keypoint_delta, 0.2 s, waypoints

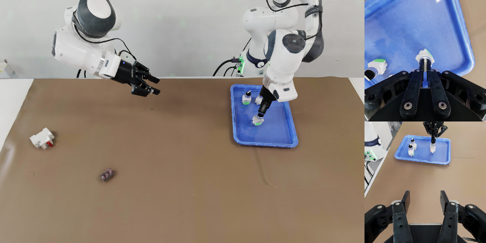R -90 634 608, 80 60 8, 10 0 -100, 54. L 326 780 603, -1 100 1, -50 0 -86, 8. Camera 875, 0 81 58, 100 0 0

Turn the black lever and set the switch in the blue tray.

R500501499502499503502499494 L498517496505500505499500491
